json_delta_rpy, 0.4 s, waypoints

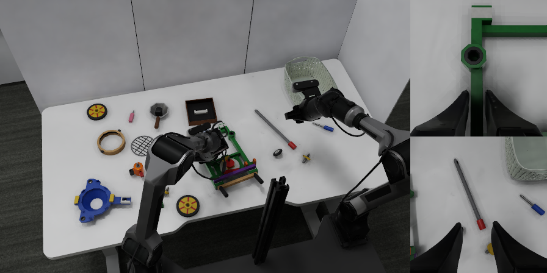R 317 -238 190, 51 3 -86, 5 -100 -1, 31. L 329 69 28, 38 8 -92, 19 -98 0, 16. Camera -433 230 1231, 57 -12 -81, -21 -98 0

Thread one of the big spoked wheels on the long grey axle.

{"right": {"position": {"x": -0.1, "y": -0.1, "z": -0.2}, "grip": 0.32}, "left": {"position": {"x": -3.3, "y": -0.2, "z": 3.6}, "rotation": {"roll": 0.1, "pitch": 0.1, "yaw": 0.0}, "grip": 0.31}}
